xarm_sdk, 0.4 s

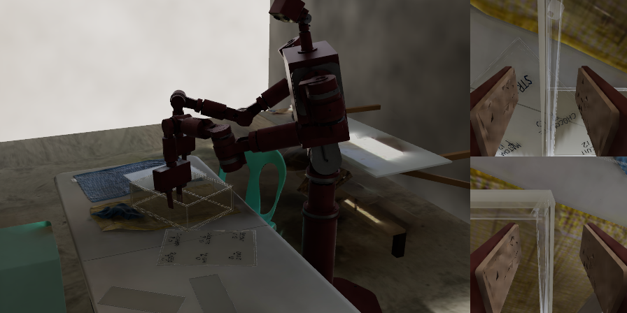R 558 -223 104, 0 0 -100, -66 -75 0, 36. L 540 114 101, -6 4 -100, -65 -76 1, 36. Base. Head 22 60. Camera 305 1953 951, 1 -94 -34, -100 -1 0
right.set_servo_cartesian([557.6, -222.7, 103.8, 179.9, -0.1, -41.0])
right.set_gripper_position(414)
left.set_servo_cartesian([540.4, 113.9, 101.3, 179.6, 4.3, -40.6])
left.set_gripper_position(409)
base.move(0.0, 0.0, 0.0)
head.move(22.5, 60.1)

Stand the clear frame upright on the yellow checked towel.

right.set_servo_cartesian([558.3, -222.6, 101.2, 180.0, -0.2, -41.0])
right.set_gripper_position(409)
left.set_servo_cartesian([538.5, 112.6, 95.9, 179.7, 4.4, -41.0])
left.set_gripper_position(407)
head.move(22.4, 60.1)
